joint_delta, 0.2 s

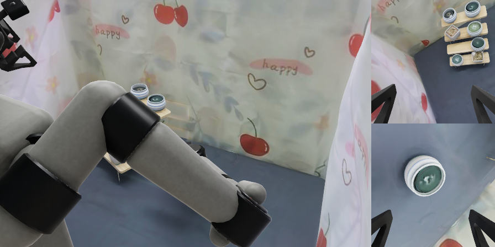R joints -25 53 -54 -113 -54 6 -45, 453 -105 94, 42 23 -88, 60 66 46, 89. L joints -152 100 -117 -134 89 56 7, 272 257 492, 76 2 -65, -31 -86 -39, 89. Camera -208 -458 818, 71 39 -58, 48 -88 0

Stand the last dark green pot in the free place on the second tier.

R451452492531439396399501 L500500500500500500500501
